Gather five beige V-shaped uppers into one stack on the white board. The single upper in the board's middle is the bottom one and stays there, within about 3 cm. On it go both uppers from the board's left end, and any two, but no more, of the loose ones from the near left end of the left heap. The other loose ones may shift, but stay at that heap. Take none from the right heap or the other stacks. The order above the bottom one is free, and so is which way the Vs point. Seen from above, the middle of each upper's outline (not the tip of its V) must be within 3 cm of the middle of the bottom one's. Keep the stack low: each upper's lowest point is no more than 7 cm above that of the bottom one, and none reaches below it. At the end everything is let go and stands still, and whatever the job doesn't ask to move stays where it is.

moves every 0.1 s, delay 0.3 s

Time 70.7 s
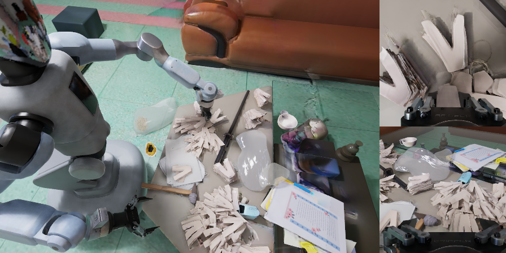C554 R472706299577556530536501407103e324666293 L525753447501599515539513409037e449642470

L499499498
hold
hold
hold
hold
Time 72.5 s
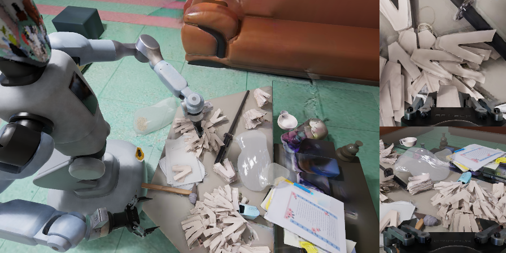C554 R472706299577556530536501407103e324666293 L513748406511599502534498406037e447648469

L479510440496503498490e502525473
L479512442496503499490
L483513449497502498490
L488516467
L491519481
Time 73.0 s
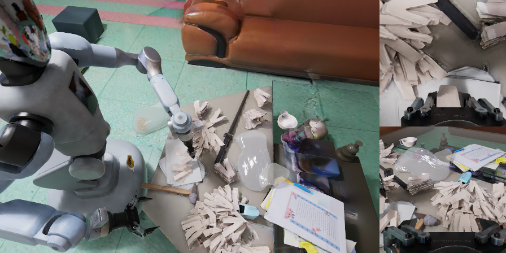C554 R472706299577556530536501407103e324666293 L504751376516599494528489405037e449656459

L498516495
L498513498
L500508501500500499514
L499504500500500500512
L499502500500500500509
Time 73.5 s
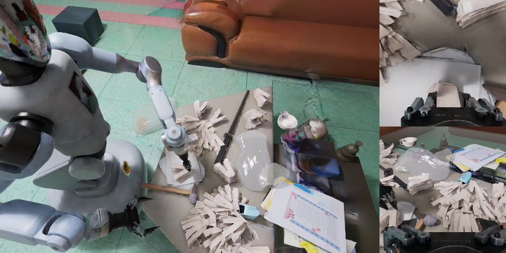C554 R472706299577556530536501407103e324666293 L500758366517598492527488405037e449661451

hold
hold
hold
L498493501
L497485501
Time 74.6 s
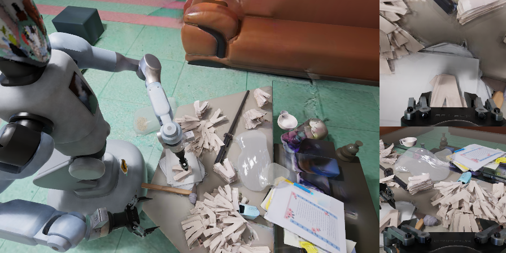C554 R472706299577556530536501407103e324666293 L494748365517598492528488405058e450658453

L495490497
L498496498
hold
hold
hold
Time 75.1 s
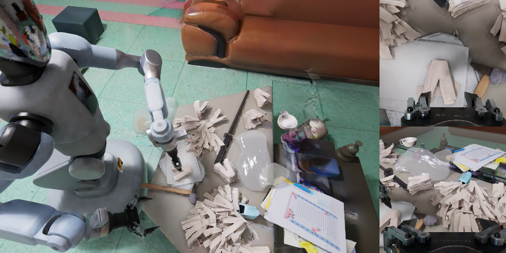C554 R472706299577556530536501407103e324666293 L488741361517598491527487405058e452654454

hold
hold
hold
hold
hold
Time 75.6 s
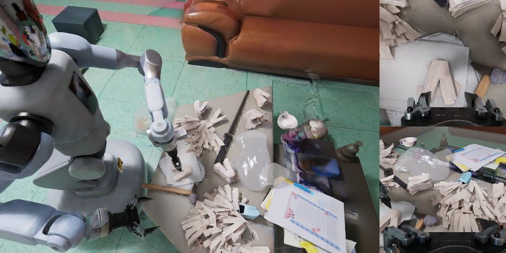C554 R472706299577556530536501407103e324666293 L488741361517598492527487405058e452654454

hold
hold
hold
hold
hold
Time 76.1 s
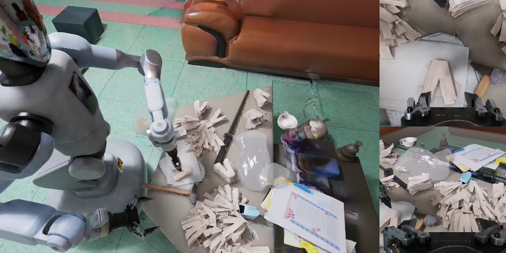C554 R472706299577556530536501407103e324666293 L488741361517598492527487405058e452654454

done
